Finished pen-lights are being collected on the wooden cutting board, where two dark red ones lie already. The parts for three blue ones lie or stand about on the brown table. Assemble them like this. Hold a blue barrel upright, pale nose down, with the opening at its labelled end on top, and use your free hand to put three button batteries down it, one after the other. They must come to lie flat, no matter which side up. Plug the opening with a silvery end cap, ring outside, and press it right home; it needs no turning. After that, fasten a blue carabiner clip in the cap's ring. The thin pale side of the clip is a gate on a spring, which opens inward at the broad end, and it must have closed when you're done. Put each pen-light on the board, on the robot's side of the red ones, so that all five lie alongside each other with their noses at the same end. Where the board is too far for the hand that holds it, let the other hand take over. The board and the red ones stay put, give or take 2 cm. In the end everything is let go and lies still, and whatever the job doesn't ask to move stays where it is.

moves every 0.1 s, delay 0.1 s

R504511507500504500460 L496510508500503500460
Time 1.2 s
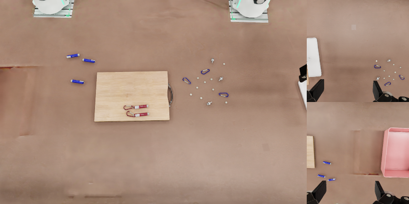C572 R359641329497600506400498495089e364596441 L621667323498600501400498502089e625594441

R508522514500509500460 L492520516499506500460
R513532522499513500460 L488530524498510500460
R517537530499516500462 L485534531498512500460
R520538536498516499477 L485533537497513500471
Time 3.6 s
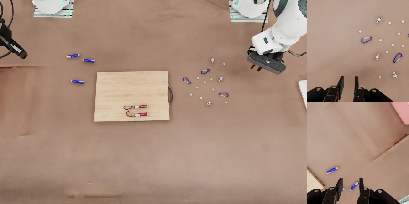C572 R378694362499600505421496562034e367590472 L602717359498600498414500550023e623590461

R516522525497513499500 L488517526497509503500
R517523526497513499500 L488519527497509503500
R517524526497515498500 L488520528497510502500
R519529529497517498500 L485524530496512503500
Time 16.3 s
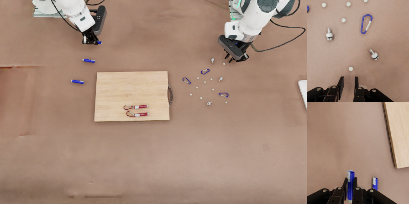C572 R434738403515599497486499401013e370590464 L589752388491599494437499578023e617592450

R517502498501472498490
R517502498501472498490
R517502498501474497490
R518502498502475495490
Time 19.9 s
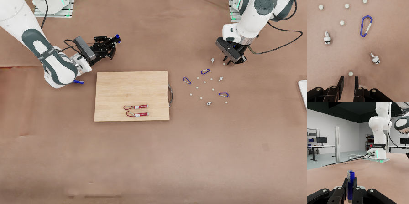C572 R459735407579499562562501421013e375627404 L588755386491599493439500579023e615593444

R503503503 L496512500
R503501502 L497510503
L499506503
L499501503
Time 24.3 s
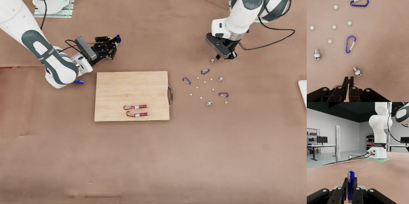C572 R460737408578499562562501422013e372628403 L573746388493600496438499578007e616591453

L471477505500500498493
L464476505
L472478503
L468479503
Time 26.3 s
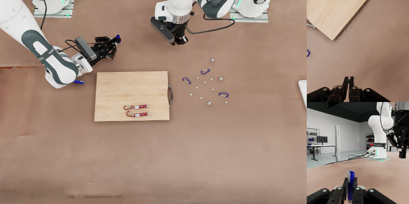C572 R460736408578499562562501422013e372628403 L520732398497600499438499578007e604595447

L464482502
L459480502500500497493
L468481501
L465481502501500497493
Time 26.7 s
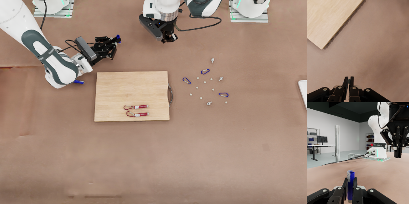C572 R460736408578499562562501422013e372628403 L510730400497600499437499578007e600598443

L463481501
L458479502
L467481501
L464480502500501497493
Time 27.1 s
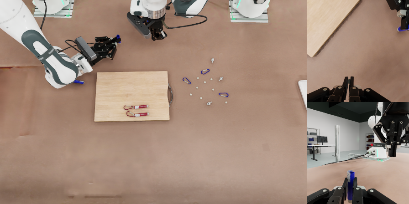C572 R460736408578499562562501422013e372628403 L499728402498600501437498578007e595601439

L462479502500501497493
L456477502500501497493
L465479500
L463481501
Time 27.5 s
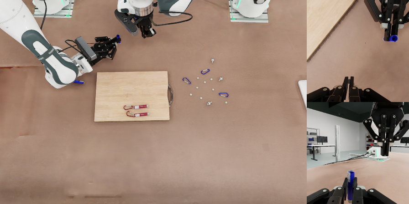C572 R460736408578499562562501422013e372628403 L488726404500600502438499578007e589606436

L462483500
L456482501500500497493
L465482500
L465485499
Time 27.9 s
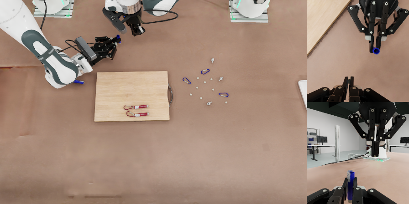C572 R460736408578499562562501422013e372628403 L477725406501600503438498578007e583611433

L467487497
L469487497
L471485497
L475484497
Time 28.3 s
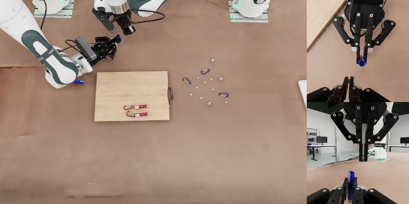C572 R460736407579499562562501421013e372628403 L468727408502600504437498578007e576618431

L480482496
L485483495
L489484495499501498493
L492485495
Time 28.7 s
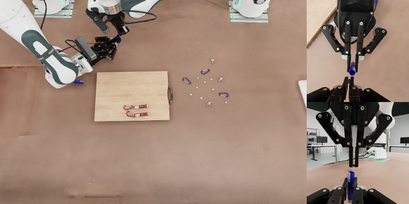C572 R460736407579499562562501421013e372628403 L462729408502600504437498578007e571623430

L492486495
L494486494
L496486495
L498484495
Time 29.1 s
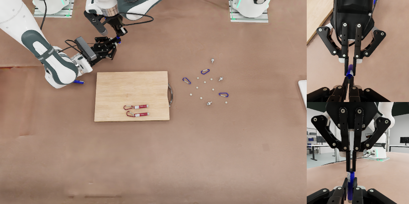C572 R460737407579499562562501421013e372628403 L461731408503600505437498578007e569626430

L499484495
R502499501 L499484496
R502499501 L499484496
R502499501 L499484496
R502499501 L499484496
L499484496
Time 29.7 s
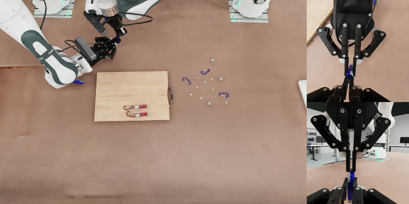C572 R460736407579499562562501421013e372628403 L460730408503600504437499578007e569626430

L499486496
R500502499 L500489497
R499503499 L502493498
R499503499 L503497499
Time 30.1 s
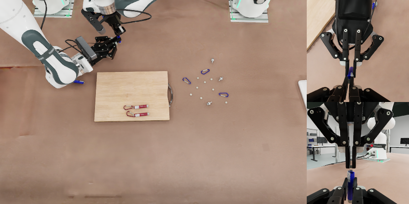C572 R460736408578498562562500422013e372628403 L459727407504600503437500578007e568626431

R499503499 L504498500
R499503499 L504498501
R499503499 L503498501
R499503499 L503498501
R499503499 L503499501
R499502499 L503499501
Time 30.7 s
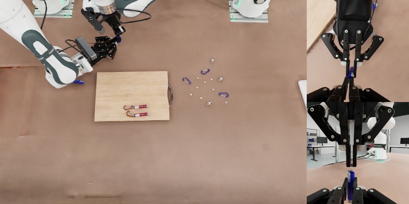C572 R460736408578499562562500422013e372628403 L459727407504600503438500578007e568626431

L503500501
L503501501
L502501501
hold
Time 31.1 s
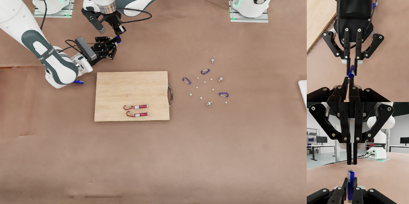C572 R460736407579499562562501421013e372628403 L460726407504600503438500579007e569626431

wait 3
L498500500
L497504500
L497507500
L497509501
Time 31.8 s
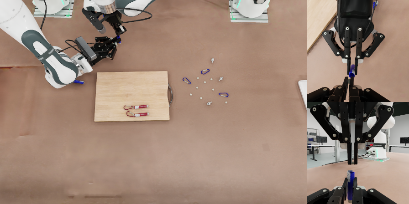C572 R460736407579499562562501421013e372628403 L461727407504600503438501579007e569625431

L497510501
L497510501
L496509501
L496509501
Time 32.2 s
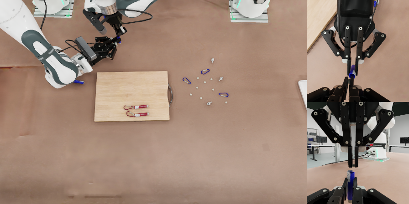C572 R460736407579499562562501421013e372628403 L461728407504600502438501579007e569625431

L495509501
L495509501
L495509501
L493508500
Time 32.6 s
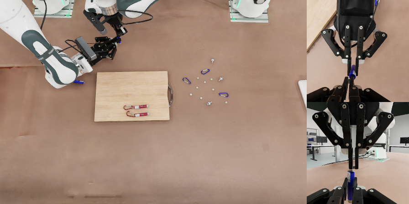C572 R460736407579499562562501421013e372628403 L461729407504600502438501579007e569625431

L491508499
L490507499
L488507499
L488507499
L488507499
L488507499
L488507499
L488506499
L490504498
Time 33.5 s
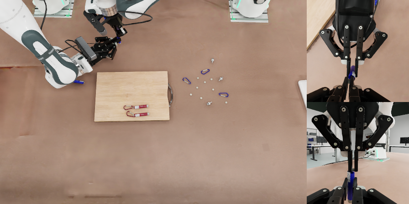C572 R460737407579499562562501421013e372628403 L461730407504600503438500579007e568626431

L493501497
R500498500 L497499497
R501497500 L498498498
R501496500 L499497499
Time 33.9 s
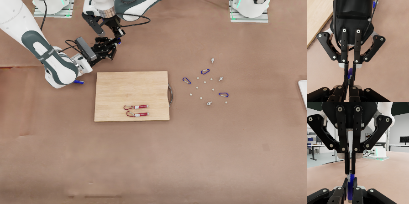C572 R460737407579500562562501421013e372628403 L459732407504600504438500578007e567629430

R501496500 L499497499
R501496500 L499498499
R501496500 L499498499
R501497500 L499498499
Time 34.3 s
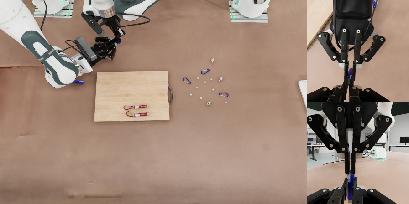C572 R460737407579500562562501421013e372628403 L459731407504600503438500578007e567629431

R501497501 L499499499
R501497501
R501498501
R501498501 L500499500
R501498501 L501499500
R501498501 L501499501499500501514
R501498501 L501499501499500501513
R501498501 L501498501500499501513
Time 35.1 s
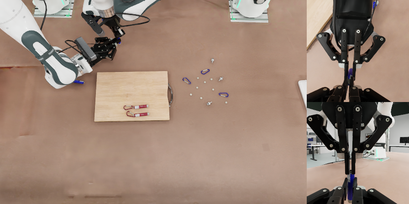C572 R460737407579499562562501421013e372628403 L458731406504600503438500579013e567629431

L503499502
R497504498 L504486502
R496505497 L504473502
R496505497 L506467501
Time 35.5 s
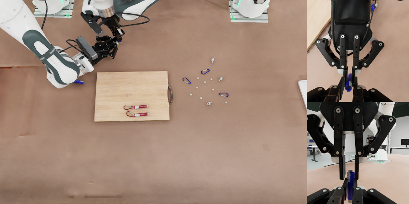C572 R461735408578498563563500422013e373628403 L458730406503600502438500579020e567629431

R496504497 L510464501
R497504498 L521472496
R498503499 L531482490
L543493485502500499500
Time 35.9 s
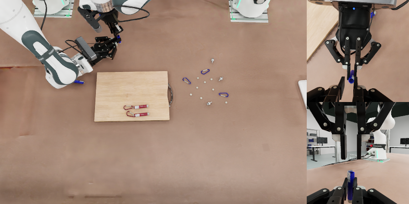C572 R460736407578498562562501422013e372628403 L457723404502600501438501578020e568626432

L552502483
L557505483
L547503492
L549503497502500501500
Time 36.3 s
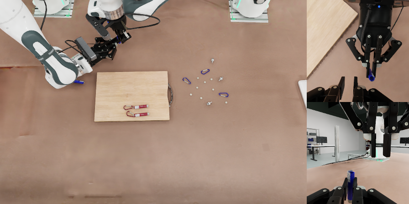C572 R460737407579499562562501421013e372628403 L467723395503600500438502578020e574621429

L550503500
L556505500
L549503502
L552503501502499501500
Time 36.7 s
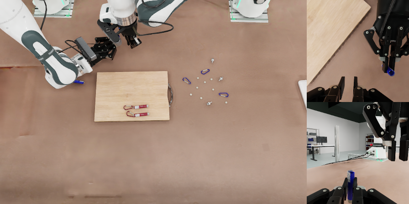C572 R460737407579499562562501421013e372628403 L475726391502600499438502579020e580616428

L553504501501499502500
L558505501
L550503504
L553503503
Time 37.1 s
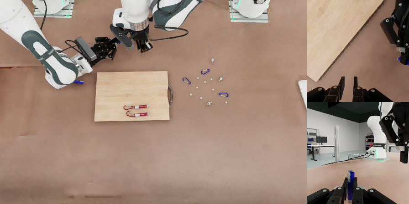C572 R460737407579499562562501421013e372628403 L488729387500600499438501579020e587611429

L553503502501499501500
L557505500501499502500
L549504502
L552504501
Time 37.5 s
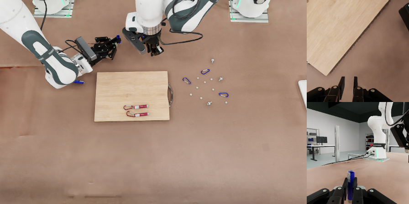C572 R460737407579499562562501421013e372628403 L499731384499600498439501579020e592607430

L553504500500499501500
L557505499
L549503501500498502500
L552503500
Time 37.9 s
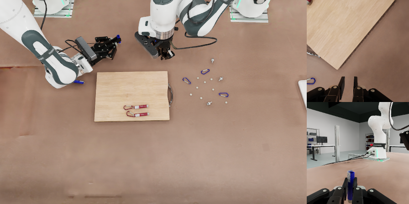C572 R460736407579499562562501421013e372628403 L509734381498600498439501579020e597603432

L554504499
L559505497499498501500
L550503499
L552503499499498501500
